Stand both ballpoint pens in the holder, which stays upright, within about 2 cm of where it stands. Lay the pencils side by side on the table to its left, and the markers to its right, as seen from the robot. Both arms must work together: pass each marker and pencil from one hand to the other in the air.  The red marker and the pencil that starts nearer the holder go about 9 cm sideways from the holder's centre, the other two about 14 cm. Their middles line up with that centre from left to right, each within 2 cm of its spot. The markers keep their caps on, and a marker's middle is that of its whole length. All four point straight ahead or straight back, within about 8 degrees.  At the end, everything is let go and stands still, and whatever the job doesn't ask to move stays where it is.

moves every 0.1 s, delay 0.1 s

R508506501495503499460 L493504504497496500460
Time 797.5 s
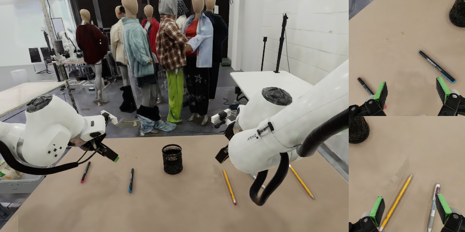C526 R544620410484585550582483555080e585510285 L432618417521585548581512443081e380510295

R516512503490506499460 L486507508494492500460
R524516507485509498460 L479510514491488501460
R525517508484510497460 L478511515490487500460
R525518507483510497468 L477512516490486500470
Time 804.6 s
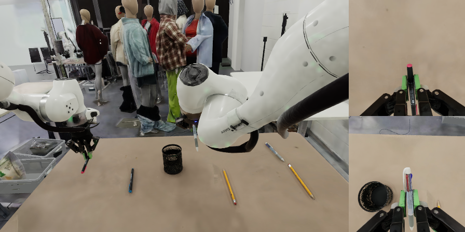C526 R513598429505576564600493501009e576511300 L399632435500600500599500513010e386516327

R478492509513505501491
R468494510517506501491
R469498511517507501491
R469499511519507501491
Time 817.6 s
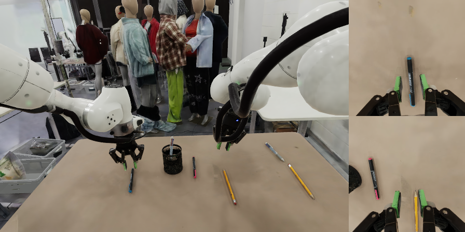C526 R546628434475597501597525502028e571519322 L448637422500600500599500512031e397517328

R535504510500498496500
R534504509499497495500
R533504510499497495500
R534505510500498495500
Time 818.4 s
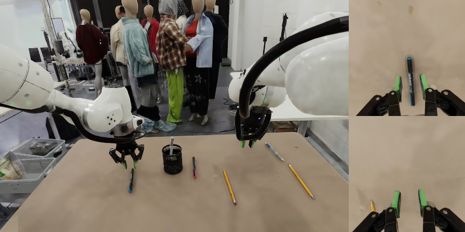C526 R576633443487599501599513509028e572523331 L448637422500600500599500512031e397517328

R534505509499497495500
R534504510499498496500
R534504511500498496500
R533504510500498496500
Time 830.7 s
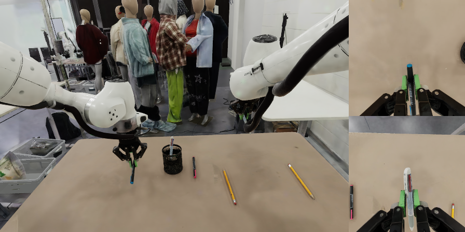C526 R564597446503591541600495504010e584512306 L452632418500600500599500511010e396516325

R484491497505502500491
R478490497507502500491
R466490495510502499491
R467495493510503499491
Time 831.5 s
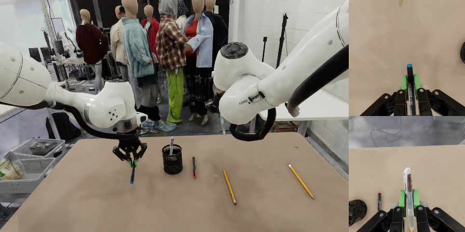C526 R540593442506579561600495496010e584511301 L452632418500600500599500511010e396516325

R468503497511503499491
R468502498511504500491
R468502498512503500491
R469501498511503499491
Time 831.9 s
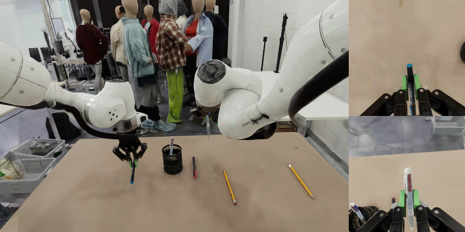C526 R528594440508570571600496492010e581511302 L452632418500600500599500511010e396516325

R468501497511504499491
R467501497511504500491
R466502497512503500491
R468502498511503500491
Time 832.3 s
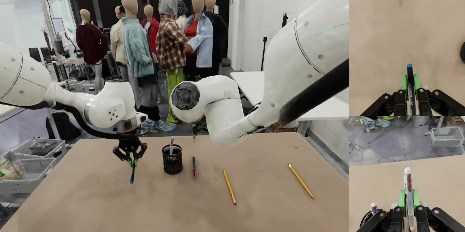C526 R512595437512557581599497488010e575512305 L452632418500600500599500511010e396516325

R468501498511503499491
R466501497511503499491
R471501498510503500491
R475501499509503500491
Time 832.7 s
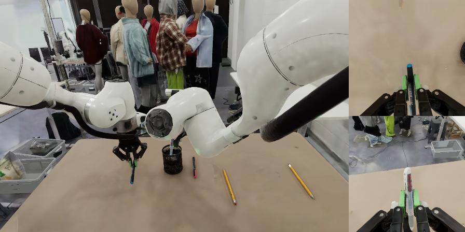C526 R501596435515546588599498484010e569514308 L452632418500600500599500511010e396516325

R488509500505502500491
R496519500
R502527500
R500528499
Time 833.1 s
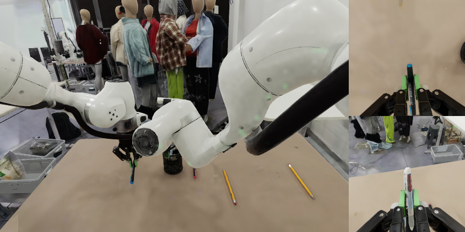C526 R496603434517541590598499482010e563517311 L452632418500600500599500511010e396516325

R498530497
R499530498
R500526499
R500523499
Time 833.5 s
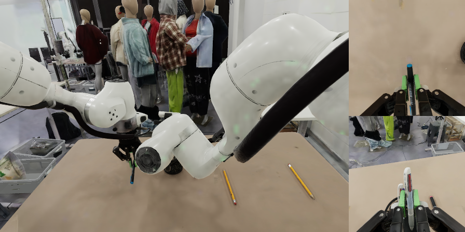C526 R496615433517541590598499482010e559519315 L452632418500600500599500511010e396516325

R499516499
R499513500
R499506501
R500502502
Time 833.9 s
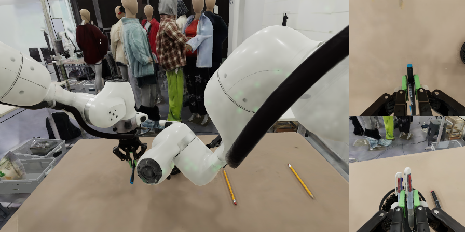C526 R495621432517541590598499482010e557521316 L452632418500600500599500511010e396516325

R500499502500500500514
R500499501500500500513
R500500501500500500513
R501500501500500500505
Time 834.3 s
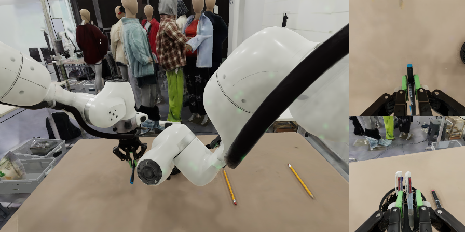C526 R495621432516541590598499482023e557521316 L452632418500600500599500511010e396516325

R500487496
R498474490
R498465483
R499468480
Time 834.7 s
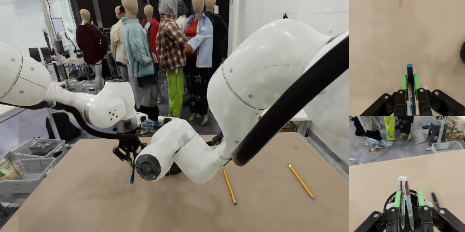C526 R494614430516541590599500483023e559519314 L452632418500600500599500511010e396516325

R499475482
R499479481496499502514
R499482479492497505514
R502489479487494508511
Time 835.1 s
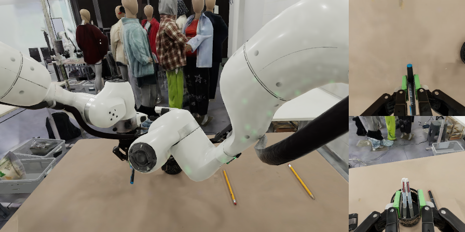C526 R493602421512546588599503485033e567514305 L452632418500600500599500511010e396516325

R503497482485493510500
R503504483483493510500
R502503483484493510500
R501501481484493510500 L508493495500501495492
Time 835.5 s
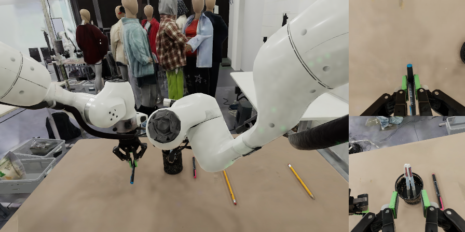C526 R493602415498562578599513492036e576511299 L452632418500600500599500511010e396516324

R503501482484493510500 L516487490500503490492
R502502482484493510500 L522481484500504484492
R501501482485492510500 L523480483501504483492
R500501488490495506500 L516489489501502489492
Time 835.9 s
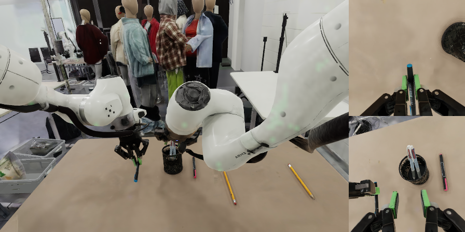C526 R494602407478577560596529498036e583510295 L460625413519598500598481507010e394514319

R501501488490495506500 L517488489500502489492
R499501486488494508500 L522484488500504485492
R500501487490495506500 L517486489500503488492
R501499487490495506500 L515487487501502489492
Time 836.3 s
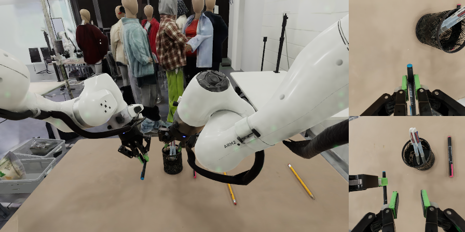C526 R494602402467582547593537500036e589510294 L467619408536593499593464503010e392512313

R499500485487494508500 L523484487501503486492
R500501488489494507500 L519487489500503487492
R502499488490495507500 L515487488500503488492
R499501486488495507500 L519486489500503486492
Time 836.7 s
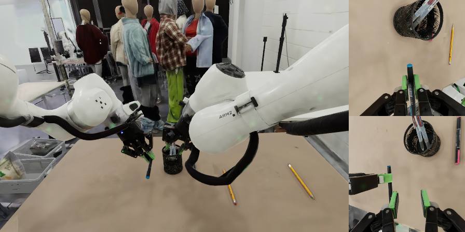C526 R495602398457584533589546500036e596511296 L474614404550586498586450499010e390511309

R499501488490495507500 L518487490500503488492
R501498492492495506500 L515493493501502495492
R499500489492496505500 L516496497500501498492
R499500488491495506500 L520496497500500497492
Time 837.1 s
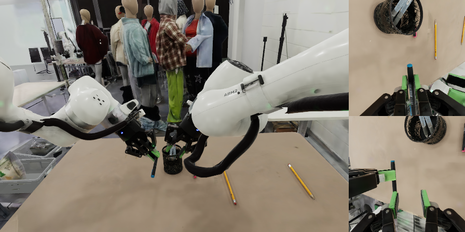C526 R494602393447583518584554499036e601512298 L482610400560580497580440496010e389511307

R500498494493497505500 L515498499
R499500494494497504500 L511499501
R498500495496497503500 L511499500
R499499495496498503500 L510501501
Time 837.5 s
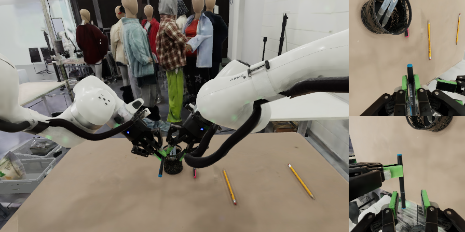C526 R495602391443581510582558498036e605513300 L486609400561579498579439497010e390511308

R500499495496498503500 L509501501
R500500495496498503500 L509500501
R499500496496498503500 L509500501
R499500497498499502500 L506501501
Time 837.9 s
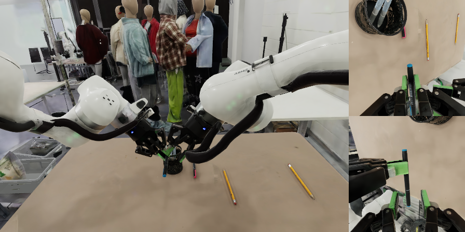C526 R495602389440580505579561497036e607514301 L489609400561579497579439497010e391511309

L503500501
hold
hold
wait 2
R492509500
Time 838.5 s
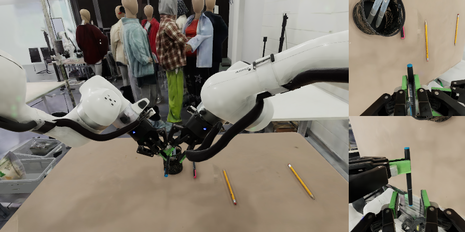C526 R495602389439579503579561497036e606514302 L490609400561579498579439497010e392511310

R484519500
R482523501
R485519502
R494507503500500500464
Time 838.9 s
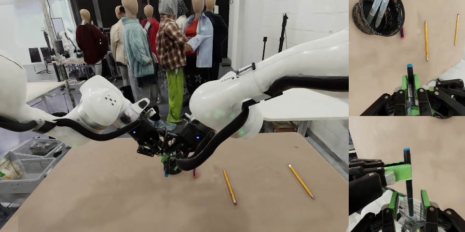C526 R489609388439579504579561497036e601513305 L490609400561579497579439497010e392512310

R499502503500500500464
R500499502500500500467
R500500500500499500475
R500501500500499500484
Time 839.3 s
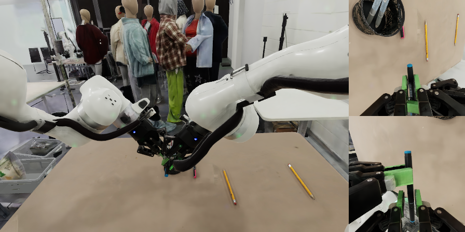C526 R489610389439579504579561497010e599513306 L490609400561579497579439497010e392512310

R499500500499500500491
R499500500499500500491 L501500500500501499522
R499500500500500500491 L501500500500501499522
L501500500500500499521
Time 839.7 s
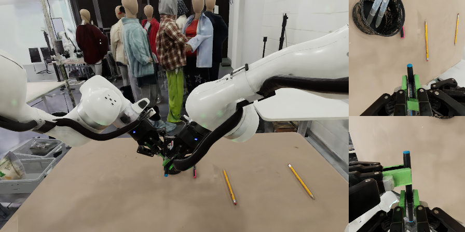C526 R488610388438579503579562496009e599513306 L490609400562579497579438496019e392512310

L499500500500500500512
L492490500
L485481500
R508504503500500497491 L479471500
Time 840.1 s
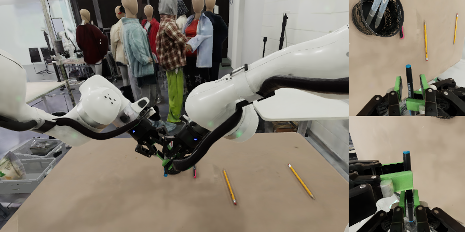C526 R488610389439579503579562496009e598513306 L488606401562579497578438496031e391511308

R516508506500500494491 L478469499
R517508505499500494491 L485478499
R520508506499500493491 L487480499
R525512508499500491491 L488480500
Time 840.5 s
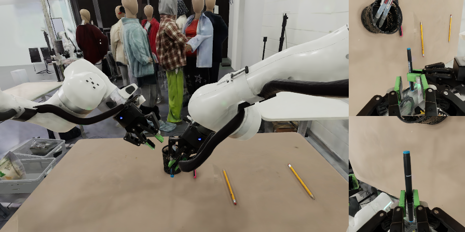C526 R495613391445583503583556496009e597512305 L482596400562579497579438496031e386510302

R532515511500500488491 L491485500
R530514510500500489491 L495494499
R530514509499500489491 L500503499
R531514510499500489491
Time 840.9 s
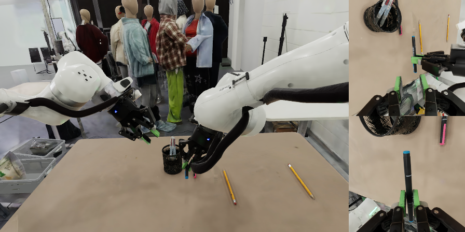C526 R508620395458591502591542496009e593512304 L479592400562579497579438496031e385510300

R527513515499500489491
R523513517500500489491
R516515524500500489491
R512514528500500489491
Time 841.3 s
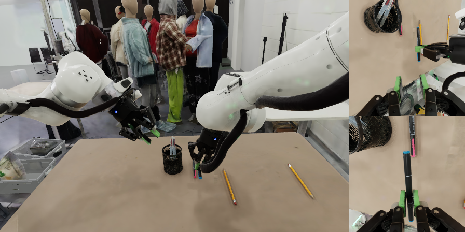C526 R517625401471596502596529496009e586512305 L479592401562579497579438496031e385510300

R509514531499500490491
R509514531499500490491
R511514531499500490491
R511513530499500490491
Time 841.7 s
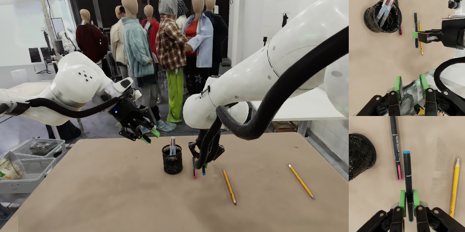C526 R523633415488599502599512495009e565516310 L479592401562579497579438496031e385510300

R504506517499500494491
R503507514499500495491
R505508514499500495491
R507511517499500494491
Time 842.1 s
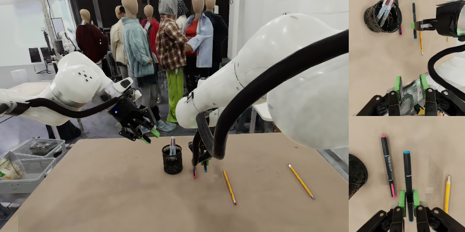C526 R526636422497600500600503495009e554521314 L479592401562579497579438496031e385510300

R501513509500500497491
R498510502
R501510501
R501509502
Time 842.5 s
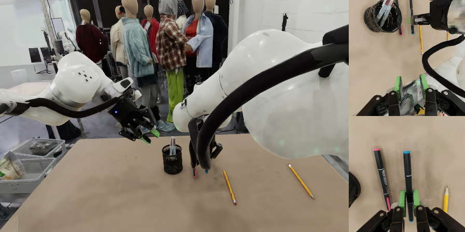C526 R526641424500600500600500495009e549525317 L479592400562579497579438496031e385510300

R499508502
R499506501
R500506501
R500507501
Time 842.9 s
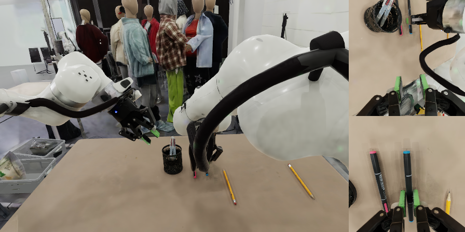C526 R526644424500600500600500495010e548526319 L479592400562579497579438496031e385510300

R499505500
R499502501
hold
R500500500500500500514
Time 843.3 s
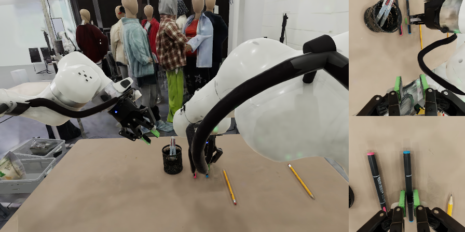C526 R526646424500600500600500495010e547527319 L479592400562579497579438496031e385510300

R500500500500500500509
R500500500500500500509
hold
hold
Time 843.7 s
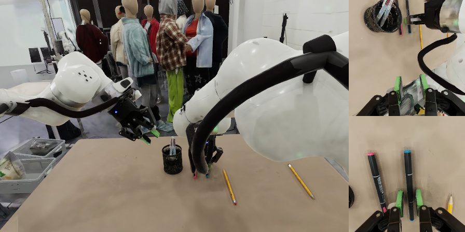C526 R526646424500600500600500495018e547527319 L479592400562579497579438496031e385510300

hold
hold
hold
hold
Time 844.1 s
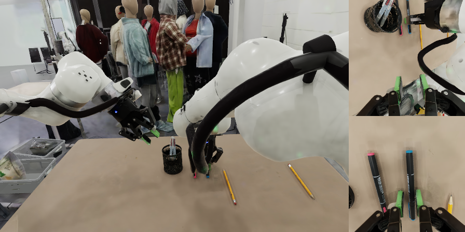C526 R526646424500600500600500495018e548526319 L479592400562579497579438496031e385510300

R501488499
R502476498
R509474489499499500510
R516482482499498500510
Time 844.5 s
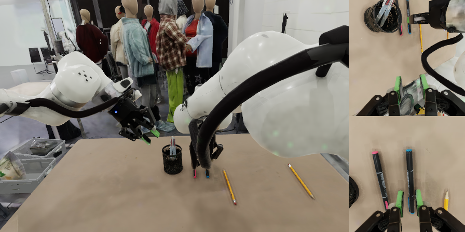C526 R527638424500600500600500496020e552523317 L479592400562579497579438496031e385510300

R523496476500498499508
R523500476
R515501483
R513500487500499500500
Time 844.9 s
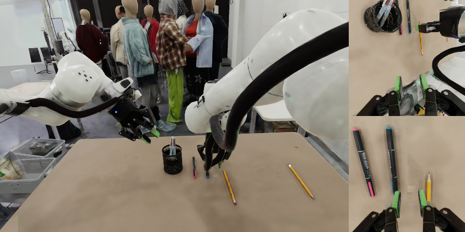C526 R535637415500600500600500498028e562517312 L479592400562579497579438496031e385510300

R512500488
R514501484500498500500
R511500488
R509501491
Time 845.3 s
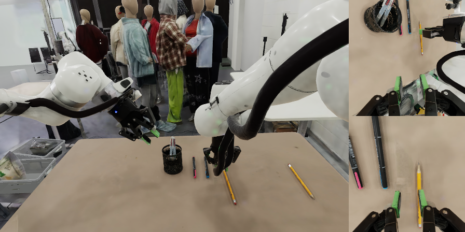C526 R539637411500600500600500501028e568515310 L479592400562579497579438496031e385510300

R506501493
R506501493
R506500494
R506500494
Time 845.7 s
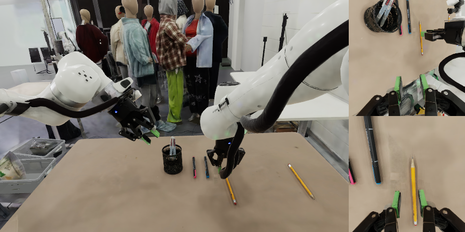C526 R542637408500600500600500501028e574513309 L479592400562579497579438496031e385510300

R505501494500499500500
R504501495
R503501497
hold
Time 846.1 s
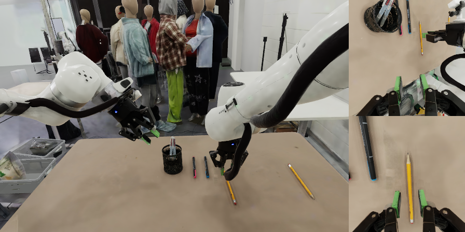C526 R544637406500600500600500502028e577513308 L479592400562579497579438496031e385510300

hold
hold
R500511499
R499521499
R499524500
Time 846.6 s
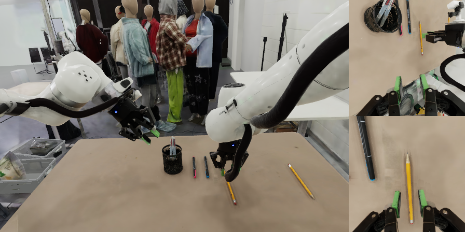C526 R544641406500600500600500502028e575513308 L479592400562579497579438496031e385510300

R499518501
R499507501
R501502501
R500501501500500500471
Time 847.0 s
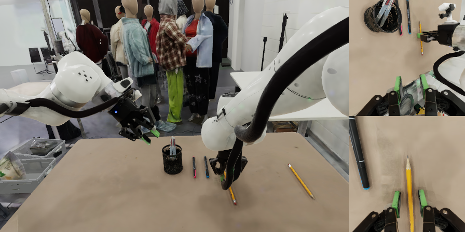C526 R544645406500600500600500502028e569515310 L479592400562579497579438496031e385510300

R499501500500500500471
R500501500500500500474
R500501500500500500483
R498487500500500500492
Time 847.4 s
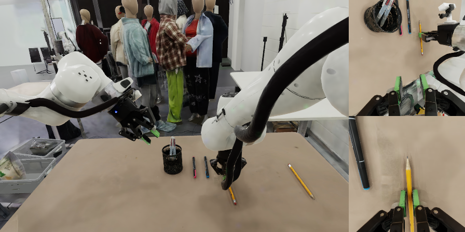C526 R544645406500600500600500502006e571514309 L479592400562579497579438496031e385510300

R496473499500500500494
R489462495499500500494
R485463492499500500494
R489481495
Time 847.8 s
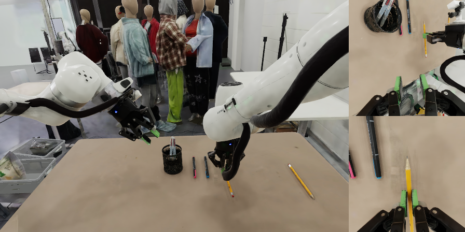C526 R540633405499600500600501502006e578513307 L479592400562579497579438496031e385510300

R496496498
R503503500
hold
hold
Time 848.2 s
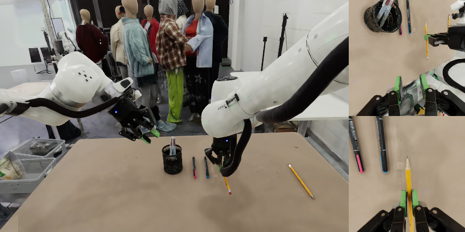C526 R539632405500600500600500502006e582512306 L479592400562579497579438496031e385510300

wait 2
R487492496500501506494
R475484494500501511494
R468479492500501514494
R471481493500501513494
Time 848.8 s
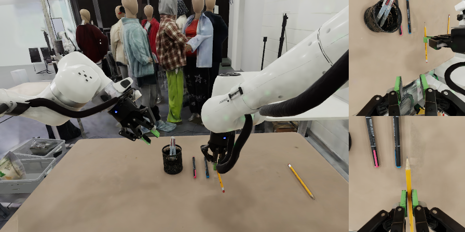C526 R530626403487599500599513500006e586512305 L479592400562579497579438496031e385510300

R472484494500501512494
R472484494500501513494
R471482494500501513494
R472483494501501513494
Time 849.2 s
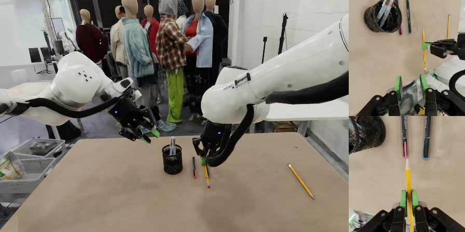C526 R518619401469595501595531499006e593512304 L479592400562579497579438496031e385510300

R472483494501501513494 L503506492500500500506
R471484494500501514494 L506512485500500500506
R480489496500501510494 L505511487
R480491497500501511494 L506513484
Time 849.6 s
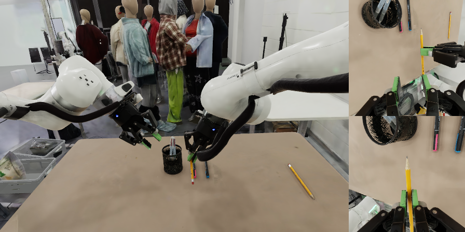C526 R507612398453588501588547498006e599513304 L481595396561579497579438496037e385510299

R477492496501502514494 L506515481
R480493496501501512494 L506514483
R485498499500500505494 L504509489
R483498500500500502494 L503506492
